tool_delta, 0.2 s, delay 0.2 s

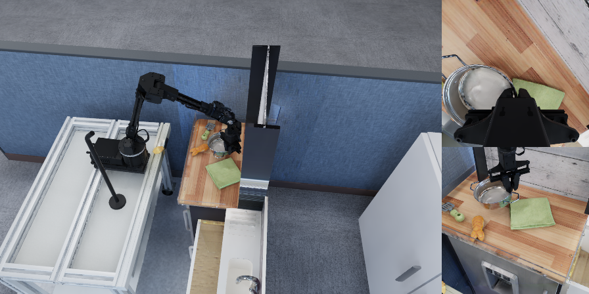R 37 960 750, 1 100 -1, 66 -1 -75, 8. Camera 1028, 0 78 62, 100 0 0

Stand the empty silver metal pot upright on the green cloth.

R467547502502499501492
